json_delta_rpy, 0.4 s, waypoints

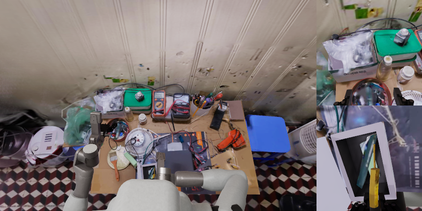R 163 -2 90, 1 21 -98, -17 -96 -21, 15. L 472 223 273, 81 -15 -56, -16 -99 2, 70. Camera 55 -35 1292, 44 -2 -90, -6 -100 -1

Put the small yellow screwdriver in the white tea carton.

{"right": {"position": {"x": -0.5, "y": 5.1, "z": 0.3}, "rotation": {"roll": -0.3, "pitch": 0.5, "yaw": -3.1}, "grip": 0.00}}
